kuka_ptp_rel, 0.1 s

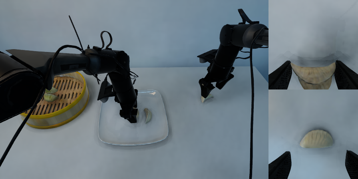R joints -1 124 -95 -1 65 -31, 431 -301 55, 0 0 -100, 51 -86 0, 74. L joints -35 126 -94 -14 55 -115, 348 -3 33, -2 -20 -98, 100 -5 -1, 58. Camera -27 -13 513, 72 0 -70, -1 -100 -2

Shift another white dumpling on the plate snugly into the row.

R: GRIP(74.6)
L: PTP_REL {A1 0.04, A2 0.05, A3 0.10, A4 -0.15, A5 -0.08, A6 0.07}
L: GRIP(53.1)
